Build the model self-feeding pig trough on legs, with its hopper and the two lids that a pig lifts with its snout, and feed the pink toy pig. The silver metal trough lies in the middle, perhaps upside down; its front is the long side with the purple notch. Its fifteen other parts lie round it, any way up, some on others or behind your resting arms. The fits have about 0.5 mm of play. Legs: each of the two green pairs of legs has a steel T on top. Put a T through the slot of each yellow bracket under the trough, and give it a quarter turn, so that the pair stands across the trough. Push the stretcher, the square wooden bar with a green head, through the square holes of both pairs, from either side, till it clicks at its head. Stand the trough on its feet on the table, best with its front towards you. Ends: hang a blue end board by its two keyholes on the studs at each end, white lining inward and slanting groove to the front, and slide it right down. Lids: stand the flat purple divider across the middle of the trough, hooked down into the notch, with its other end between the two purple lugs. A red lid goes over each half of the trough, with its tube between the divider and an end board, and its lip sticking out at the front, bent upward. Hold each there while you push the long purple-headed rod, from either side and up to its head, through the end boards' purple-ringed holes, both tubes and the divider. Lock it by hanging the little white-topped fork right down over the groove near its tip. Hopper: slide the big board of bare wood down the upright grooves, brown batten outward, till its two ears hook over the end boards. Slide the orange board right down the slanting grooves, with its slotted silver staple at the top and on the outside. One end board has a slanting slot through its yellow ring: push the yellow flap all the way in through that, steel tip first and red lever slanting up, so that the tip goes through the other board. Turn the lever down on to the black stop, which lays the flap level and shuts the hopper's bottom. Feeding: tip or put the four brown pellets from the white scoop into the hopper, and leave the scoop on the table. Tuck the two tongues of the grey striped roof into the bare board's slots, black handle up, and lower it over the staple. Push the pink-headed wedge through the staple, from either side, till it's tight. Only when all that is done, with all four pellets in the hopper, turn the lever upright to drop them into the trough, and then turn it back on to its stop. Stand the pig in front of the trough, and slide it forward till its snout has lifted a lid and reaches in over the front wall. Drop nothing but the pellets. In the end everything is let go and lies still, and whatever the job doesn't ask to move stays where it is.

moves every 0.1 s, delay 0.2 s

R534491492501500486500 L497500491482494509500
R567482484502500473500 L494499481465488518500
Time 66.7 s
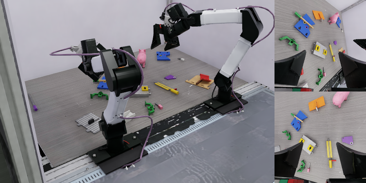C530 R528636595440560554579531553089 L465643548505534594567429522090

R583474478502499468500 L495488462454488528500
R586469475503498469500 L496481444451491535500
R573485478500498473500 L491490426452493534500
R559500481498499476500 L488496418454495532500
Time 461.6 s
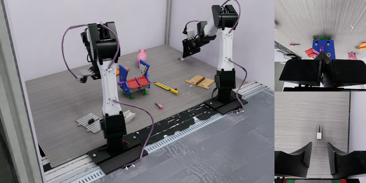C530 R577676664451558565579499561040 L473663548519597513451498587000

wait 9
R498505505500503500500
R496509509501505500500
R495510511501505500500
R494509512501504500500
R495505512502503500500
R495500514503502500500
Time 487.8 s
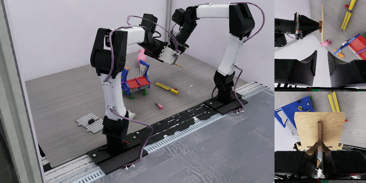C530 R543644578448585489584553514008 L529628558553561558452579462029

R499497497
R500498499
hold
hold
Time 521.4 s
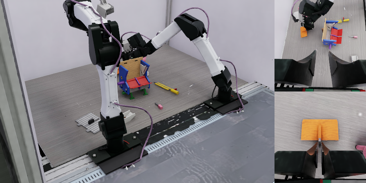C530 R484679623440558555568500574005 L469611553565547560560518422035

R505432515509501502495
R509414532517502505495
R517401531525499499495
R523394526532497492495
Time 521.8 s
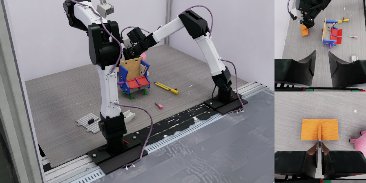C530 R487669622444562554567495574005 L469611553565547560560518422035

R531400508536493479495
R536411495538490468495
R539438477536486456495
R541462465533484448495
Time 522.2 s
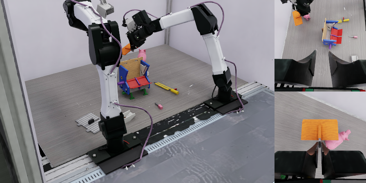C530 R497643628450553569560465571005 L469611553565547560560518422035

R539471462531483446495
R538473462530483445495
R535471463529483446495
R532468463529482448495
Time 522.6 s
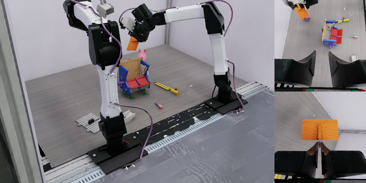C530 R505633615461554575518425564005 L469611553565547560560518422035

R528468461529481449495 L516536498486505494500
R526469460528480449495 L531571497472510487500
R521470459528479449495 L539585496465512485500
R518471458529479450495 L542581494464513485500
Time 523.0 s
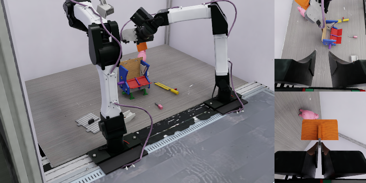C530 R511626601470552580465416541005 L470617553567548556559510420035

R515475456529478450495 L532551491475509490500
R512477454529477450495 L523526491484506493500
R509481450528475452495 L515509491491504496500
R506485447527473453495 L511502493494503497500
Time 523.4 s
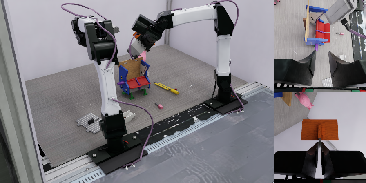C530 R513620585472547584422438508005 L480640554578553532549478416035

R503499441524471454495 L509500493495502498500
R499510437522469455495 L508498494497502498500
R499523438513472463495 L508497494497502498500
R500533441506474469495 L508497494497502498500
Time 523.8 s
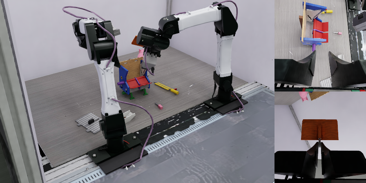C530 R513620566464544582407478472005 L480642553579553531549476416035

R500535453500482479495 L507497495497501498500
R499538461495488486495 L505497497
R494530480495495493495 L502497500
R489522496496499499495 L501497501
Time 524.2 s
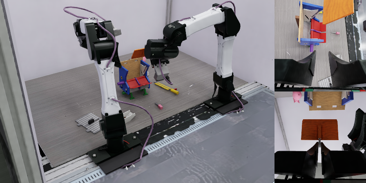C530 R513626550457551574413499450005 L482642552580553528547473416035

R491515502 L500497501
R492511502 L500498502
R494509501 L500498502
R496509499 L500498502
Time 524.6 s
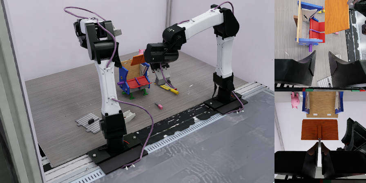C530 R511629548456554572414499449005 L482642551580553527547472416035

R497509500 L500498502
R497509500 L500498502
R497508500 L500498502
R497506500
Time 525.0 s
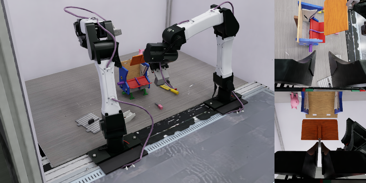C530 R511630548456554572414498449005 L482641551580553527547472416035

R498504500
hold
hold
hold
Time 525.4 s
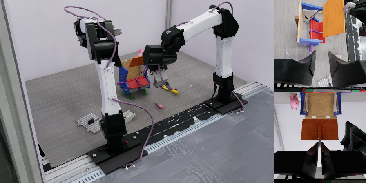C530 R510631548456554572414498449005 L482641552580553528547472416035

hold
R499502500
R497504500
R495506500499499500495
R495505500
R497504501
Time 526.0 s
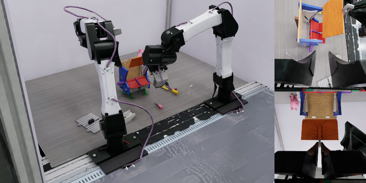C530 R510632548456554572414498449005 L482641552580553528547472416035

R499503501500500500495
R500502501
hold
hold
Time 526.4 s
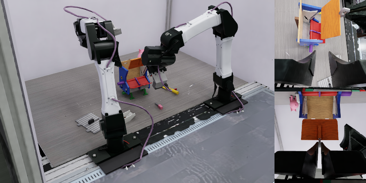C530 R509634549456554572414498449005 L482641552580552528547472416035

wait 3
R499500500
R498501500
R498502501
R499502501
hold
hold
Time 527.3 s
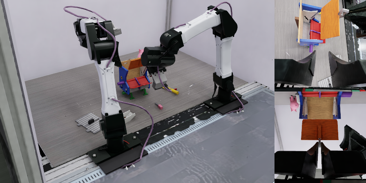C530 R509634549457554572414498449005 L482641552580552528547472416035

hold
hold
hold
hold
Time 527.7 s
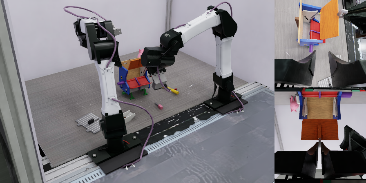C530 R509635549456554572414498449005 L482641552580552528547472416035

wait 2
R499502501
R497504501499499501495
R496507501
R496505500
R496504500
R496505501
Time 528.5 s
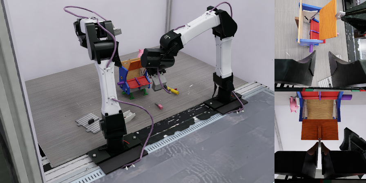C530 R508637550456554572414499448005 L482641552580552528547472416035

R497506502
R496507502
R496507502
R496506501
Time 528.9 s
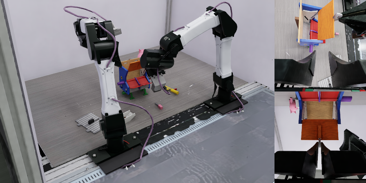C530 R508638551456554572414499448005 L482641552580552528547472416035

R497507503
R498507503500500500495
R499506503
R499504502
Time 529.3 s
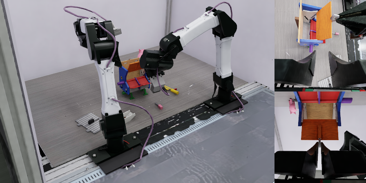C530 R507640552456554572414498449005 L482641552580552528547472416035

R498502501
hold
hold
hold
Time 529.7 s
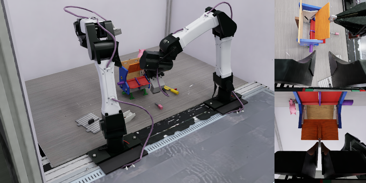C530 R507641552456554572414498449005 L482641552580552528547472416035

hold
R498503500
R496505501
R495507501499499501495
R495509502
R496510502
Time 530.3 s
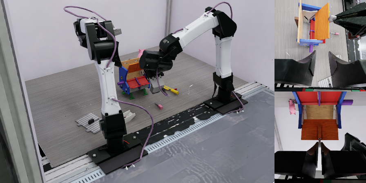C530 R506641553456554572414498449005 L482641552580552528547472416035

R496507502
R495507502
R495508502
R496508502
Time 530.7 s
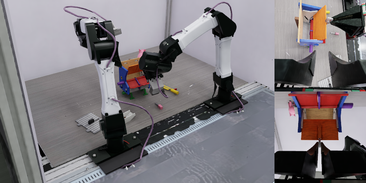C530 R506644554455554571415498448005 L482641552580552528547472416035

R496509502
R495512503
R500500500500500500495
R500500500
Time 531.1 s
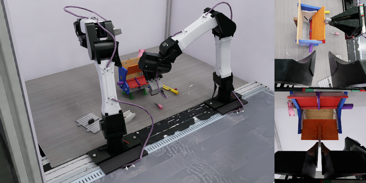C530 R505644554454553572415497448005 L482641552580552528547472416035

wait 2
R501499499
R501497499498501498495
R501497499
R500497499
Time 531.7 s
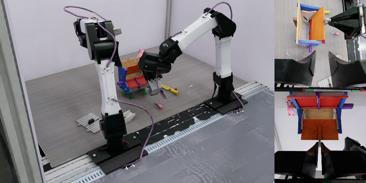C530 R505644554454553572415497448005 L482641552580552528547472416035

R499497499
R499497499
R499497499
R498497499
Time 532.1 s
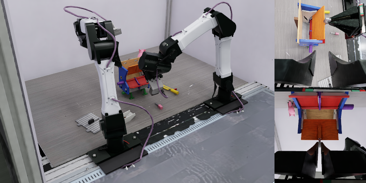C530 R506644554455554571415499448005 L482641552580552528547472416035

R498497499
R499498499
hold
hold
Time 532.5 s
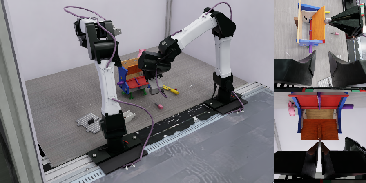C530 R505644554456555571415499448005 L482641552580552528547472416035

hold
hold
hold
R499502500
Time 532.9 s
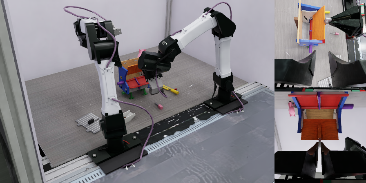C530 R505644554456555571414498448005 L482641552580552528547472416035

R499505500501499500495
R499508501
R498510501
R498513502
R499515504502499500495
R499514504
R499514504
R499514503
